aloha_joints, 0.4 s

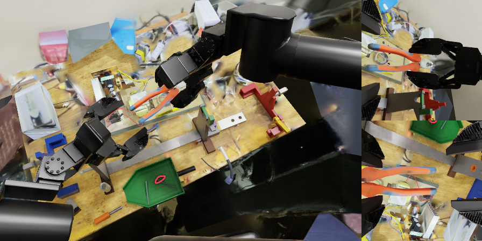R joints -93 -38 98 -95 -24 18 51, 518 -15 198, 10 47 -87, 85 42 32, 48. L joints -3 32 -12 -139 -2 49 -42, 457 78 224, 60 -66 -45, -80 -52 -31, 77. Camera 157 24 823, 40 -9 -91, -21 -98 0
[-0.049, 0.556, -0.212, -2.431, -0.036, 0.857, -0.733, 0.94, -1.623, -0.655, 1.718, -1.658, -0.419, 0.317, 0.885, 0.58]

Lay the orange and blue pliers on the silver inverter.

[-0.094, 0.549, -0.261, -2.379, -0.045, 0.807, -0.732, 0.94, -1.624, -0.652, 1.718, -1.638, -0.403, 0.264, 0.898, 0.02]
